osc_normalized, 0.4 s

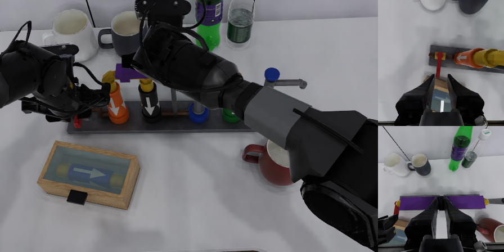R 414 39 192, 59 3 -80, 3 -100 -2, 13. L 360 220 106, 25 4 -97, 14 -99 0, 27. Camera -23 -13 719, 50 3 -86, 2 -100 -2

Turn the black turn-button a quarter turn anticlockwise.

[0.001, -0.002, -0.013, -0.022, -0.068, 0.379, 0.73, 0.002, -0.001, -0.005, 0.000, 0.000, 0.000, 0.44]
